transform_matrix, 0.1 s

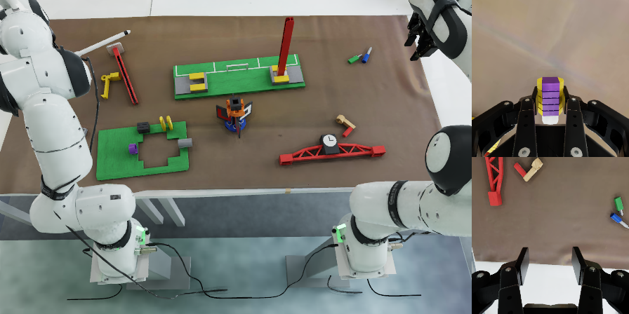R 443 -509 318, 0 0 -100, 100 7 0, 53. L 649 684 63, 1 -4 -100, 87 49 -1, 34. Camera -249 16 1089, 42 0 -91, -2 -100 -1
right matrix: -0.075 0.997 0.001 0.443 0.997 0.075 0.004 -0.509 0.004 0.001 -1.000 0.318; gripper: 0.053
left matrix: -0.487 0.873 0.013 0.649 0.872 0.487 -0.044 0.684 -0.045 -0.010 -0.999 0.063; gripper: 0.034

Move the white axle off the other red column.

left matrix: -0.539 0.842 -0.010 0.662 0.842 0.539 0.002 0.699 0.007 -0.007 -1.000 0.055; gripper: 0.000
